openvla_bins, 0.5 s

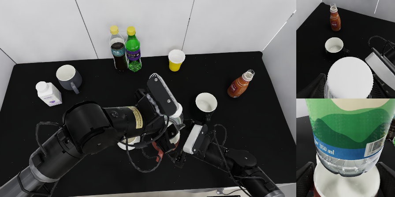R 59 108 578, -83 -30 47, 50 -78 38, 82. L 58 41 446, 67 -1 74, 44 81 -39, 55. Camera 757, 0 -43 -90

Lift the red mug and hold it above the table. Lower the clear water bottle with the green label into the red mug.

128 128 128 128 128 128 105 128 144 160 128 128 128 35
